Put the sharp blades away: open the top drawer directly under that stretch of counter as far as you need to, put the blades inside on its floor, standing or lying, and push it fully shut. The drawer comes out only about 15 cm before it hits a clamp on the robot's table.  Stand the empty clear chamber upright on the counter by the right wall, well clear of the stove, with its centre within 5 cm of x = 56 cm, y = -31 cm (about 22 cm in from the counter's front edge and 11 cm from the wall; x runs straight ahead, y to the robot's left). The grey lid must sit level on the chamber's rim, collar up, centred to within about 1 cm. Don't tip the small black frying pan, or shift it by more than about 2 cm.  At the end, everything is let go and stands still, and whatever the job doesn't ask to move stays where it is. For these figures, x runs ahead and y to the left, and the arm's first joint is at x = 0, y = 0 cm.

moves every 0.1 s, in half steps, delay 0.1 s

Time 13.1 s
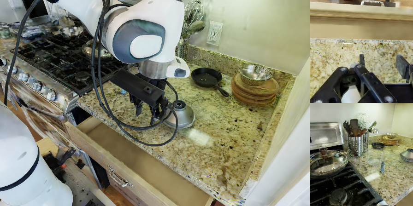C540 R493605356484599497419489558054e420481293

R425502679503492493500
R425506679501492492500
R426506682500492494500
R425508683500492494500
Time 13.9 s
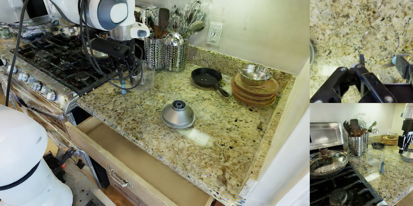C540 R471602411498600500413498549054e427481315

R443556639497494497500
R462566594
R476568559
R486548533
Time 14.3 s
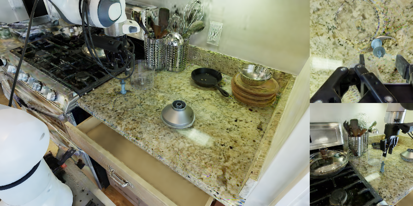C540 R464608430500600500412500547054e430484330

R489526517
R487510512
R486502507
R484502507
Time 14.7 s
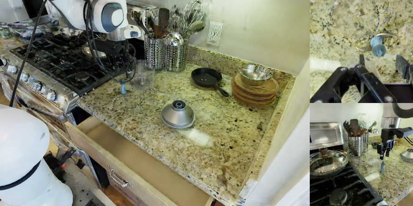C540 R464613432500600500412500547054e431485335

R483504504
R484504502
R487504501
R491504501
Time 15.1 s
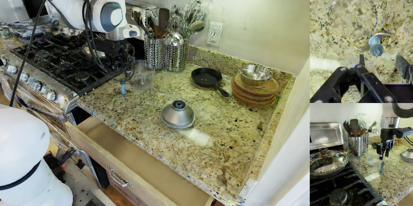C540 R463612433500600500412500547054e431485335

hold
hold
hold
hold
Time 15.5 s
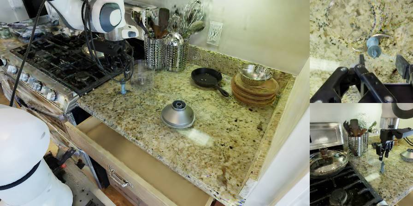C540 R462613433500600499411500547054e431486336

hold
R503506499
R503514499500498500500
R503532499500496500500
R504548500501494498500
R506558502503492499500
R507566505503490499500
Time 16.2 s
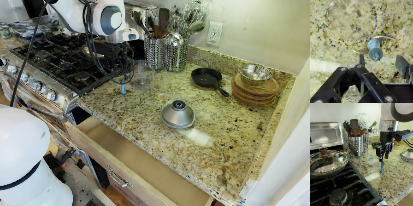C540 R462617433500600498411501546054e432487338

R506556502503490499500
R504546502504492500500
R504526502504492500460
R504512502504494500460
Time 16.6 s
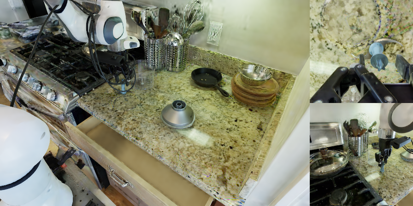C540 R462625433501600497410502544052e433489343

R504502500504494500460
R504498502504494500460
R504498502504494500470
R504498502504496500472
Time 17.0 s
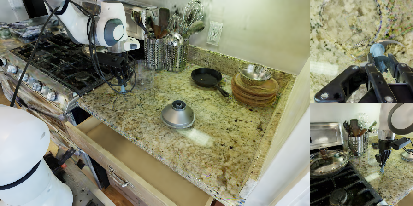C540 R462626433501600497410502543028e434490344

R503500499504496500472
R502500496502498501472
R500500494
R500500494
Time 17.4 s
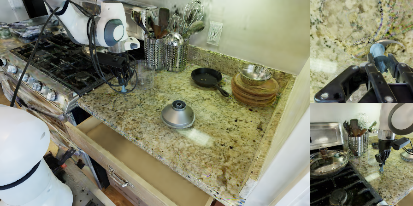C540 R463626434501600499409501541028e434489344

R500498496
R498498495
R498482495
R498466495
R495426496
R493390495
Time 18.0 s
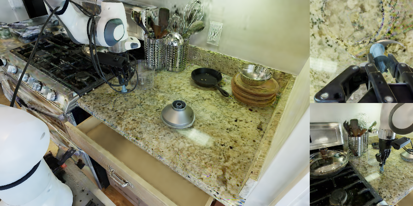C540 R464624434501600500409501541028e433489342

R496356490
R496338488
R510348461499502502490
R525370434498504504490
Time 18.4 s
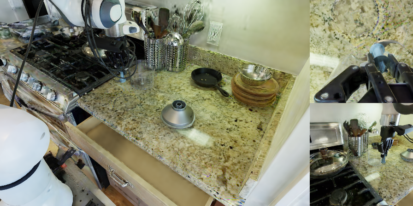C540 R464606433502600500409501542028e430484332

R545420389498508506490
R560462354498510506490
R568498327498510506490
R567518315500510506490
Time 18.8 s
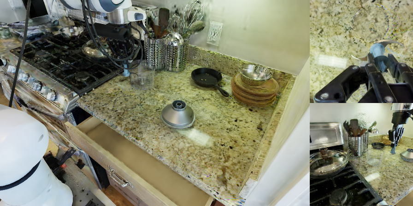C540 R472594419500600500411500545028e427481318

R567524315500510506490
R566524322503510503490
R571524326504508502490
R572524328503508499490
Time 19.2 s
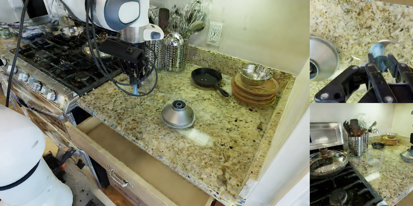C540 R484599391496600499414497550028e424480304

R574524329503508499490
R576524330503508499490
R577524333502508501490
R581524334502508501490
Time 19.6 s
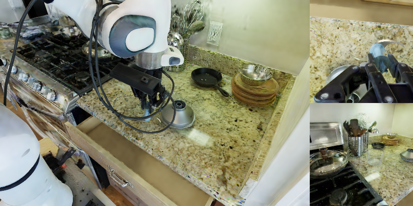C540 R496605364494600500416495554028e421481295

R581532339500508500490
R581540343500508500490
R571562369498508499490
R564584390496506498490
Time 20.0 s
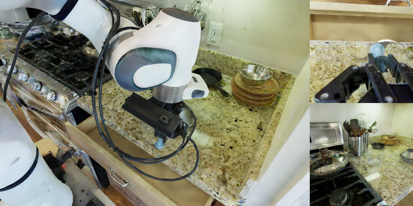C540 R507610339492600503419492558028e421482292

R547584426494502500490
R534578453491500501490
R525552480493500501490
R522528494
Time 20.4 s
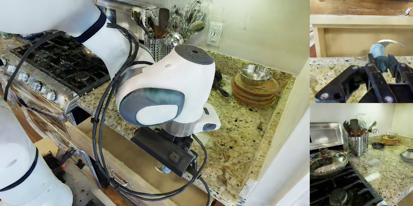C540 R511621327493600503420492560028e428481297

R520510499
R522498500
R522494500
R522494500
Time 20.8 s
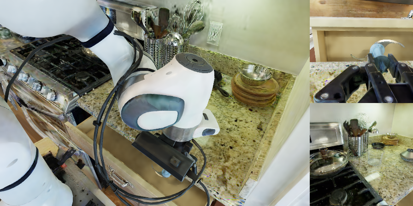C540 R511624327492600501420493560028e432481300

R519496501
R513498501
R507500499
hold
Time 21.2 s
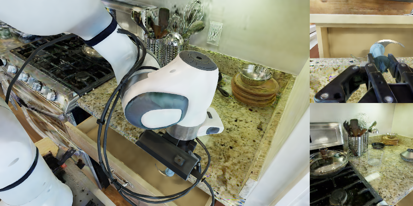C540 R514623327493600501420494560028e432481300

hold
R496500498
R496500500
R496498500
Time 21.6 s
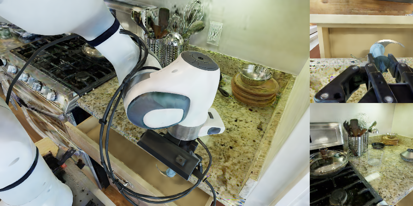C540 R514624327493600501420494560028e433481301

R496498500
R497498501
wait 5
R499510502
R499522502501500498490
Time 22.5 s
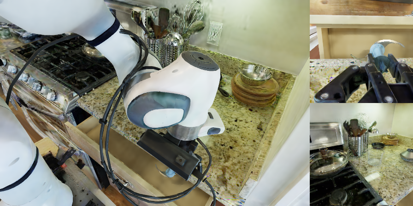C540 R514624327492600501420493560028e434481302

R501552503500500496490
R504580502499500493490
R503606497497500492490
R503624493493500491490
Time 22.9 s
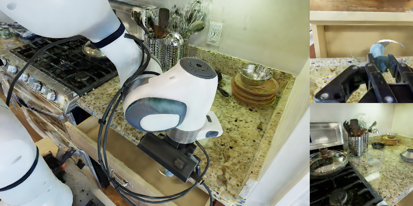C540 R514628329493600504421492560028e437482306

R508628486491500490490
R511628483489498489490
R511614483492498488490
R515602480496498490490
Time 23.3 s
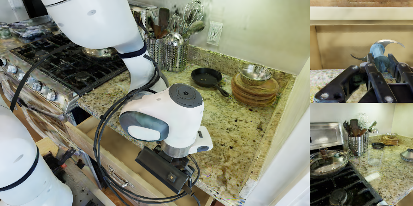C540 R513644331497600506421495561028e449486322

R516582481500498489490
R518566482505500489490
R516548483505500489490
R514536482504500491490
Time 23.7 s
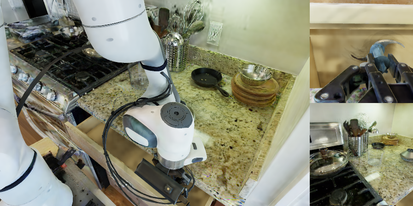C540 R514655331502600508420497560028e460493328

R509524482499500493522
R508516481495500496522
R502512484494500498522
R500510483494500498514
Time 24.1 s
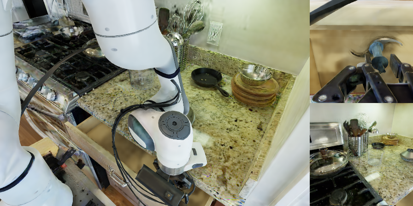C540 R516658331504599512420497560040e465495326

R499510482494500498500
R499510480492502499500
R499510482494502500500
R496508488
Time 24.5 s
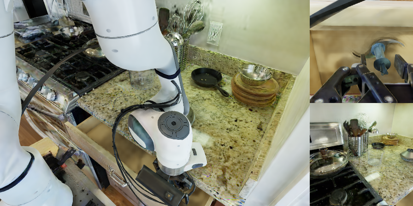C540 R516658330505599510420498560050e466495326

R498504495
hold
hold
hold
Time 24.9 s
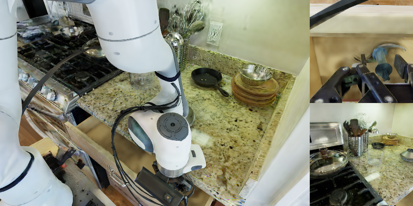C540 R515659329505599509420499560050e467496327

hold
hold
hold
hold
hold
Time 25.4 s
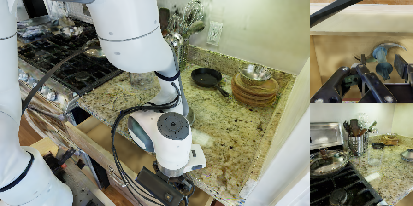C540 R516659329505599509420499560050e467496327

R497488497501500503500
R495480496
R487454488501500509500
R476432486500500515500
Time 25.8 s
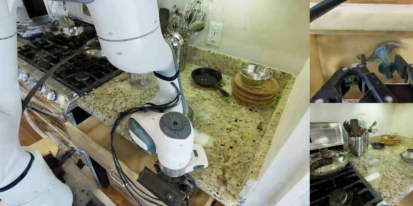C540 R517659328505600508420499560050e466495326

R463406480501500520500
R449388477502500520500
R431396463508502523500
R417412449512504522500
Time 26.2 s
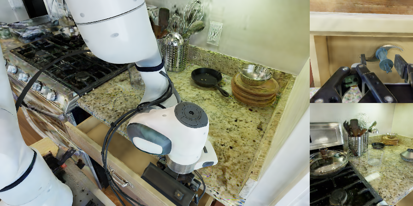C540 R516649323496600504419495559050e456489323

R408446434515504521460
R406476427517502522460
R420516442517500518460
R436544455516498515464
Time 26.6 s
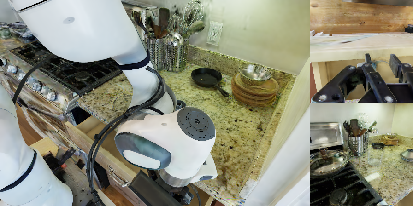C540 R508641313488599508422485561035e446484312

R463564485513496510474
R482576501510496506485
R503568514510494502495
R518558518509494499500
